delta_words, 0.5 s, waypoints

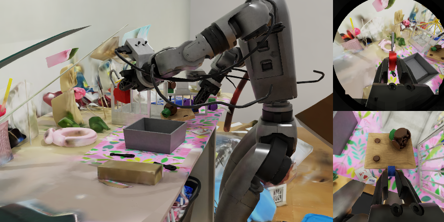R 93 306 1287, -53 84 -4, -7 0 100, 14. L -97 182 972, -61 42 67, 74 0 67, 16. Camera 368, 0 24 97, 100 0 0

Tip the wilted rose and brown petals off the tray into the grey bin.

R right 1 up 11 near 8 ccw 4 close 14 L tipaway 0 close 16
